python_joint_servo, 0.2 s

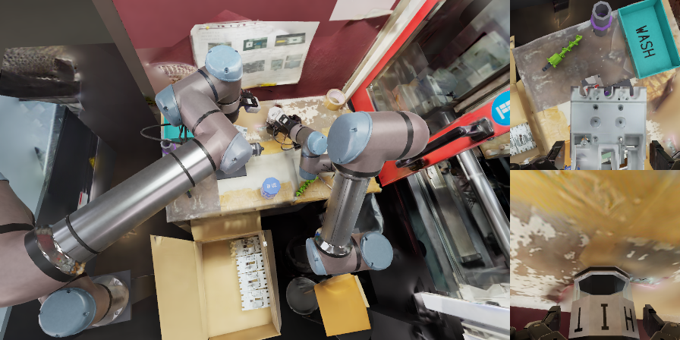R joints 85 -53 131 -217 -71 -15, 610 -277 36, 74 27 -61, -34 94 0, 88. L joints 30 -71 73 -93 -90 51, 434 -30 282, -1 0 -100, 94 -35 0, 88. Camera 63 10 982, 32 -15 -94, -17 -98 10
right.servo_j([1.492, -0.917, 2.284, -3.790, -1.241, -0.261])
right.gripper.move(0.088)
left.servo_j([0.528, -1.231, 1.280, -1.618, -1.567, 0.898])
left.gripper.move(0.088)

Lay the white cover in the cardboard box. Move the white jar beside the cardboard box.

right.servo_j([1.499, -0.888, 2.266, -3.803, -1.246, -0.256])
right.gripper.move(0.047)
left.servo_j([0.528, -1.231, 1.283, -1.620, -1.567, 0.898])
left.gripper.move(0.048)
